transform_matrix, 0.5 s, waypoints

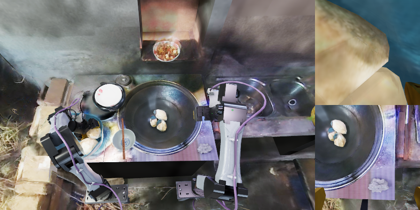R 275 -269 470, 45 1 -89, 0 -100 -2, 93. L 324 332 226, 16 -46 -87, 41 -78 48, 78. Camera -86 -16 1157, 52 -3 -85, -5 -100 1
right matrix: 0.893 -0.002 0.449 0.275 -0.010 -1.000 0.015 -0.269 0.449 -0.018 -0.893 0.470; gripper: 0.093
left matrix: 0.898 0.408 0.165 0.324 0.436 -0.776 -0.456 0.332 -0.058 0.481 -0.875 0.226; gripper: 0.078

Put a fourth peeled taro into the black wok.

right matrix: 0.893 -0.003 0.450 0.274 -0.010 -1.000 0.013 -0.269 0.450 -0.017 -0.893 0.470
left matrix: 0.851 0.487 0.197 0.311 0.506 -0.860 -0.059 0.361 0.141 0.150 -0.979 0.336; gripper: 0.037
